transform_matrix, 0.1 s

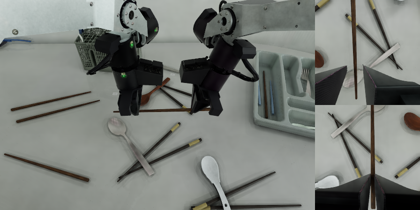R 376 -94 94, 0 26 -97, 100 2 0, 6. L 372 55 104, 0 -8 -100, -100 2 0, 25. Camera 28 -1 467, 70 0 -72, 0 -100 0
right matrix: -0.024 1.000 -0.004 0.376 0.966 0.024 0.259 -0.094 0.259 0.003 -0.966 0.094; gripper: 0.006
left matrix: -0.016 -1.000 -0.005 0.372 -0.996 0.017 -0.082 0.055 0.083 0.003 -0.997 0.104; gripper: 0.025

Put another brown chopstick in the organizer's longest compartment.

right matrix: -0.023 1.000 -0.001 0.376 0.965 0.023 0.262 -0.104 0.262 0.005 -0.965 0.096; gripper: 0.000
left matrix: -0.008 -1.000 -0.003 0.372 -0.996 0.008 -0.085 0.062 0.085 0.002 -0.996 0.112; gripper: 0.026
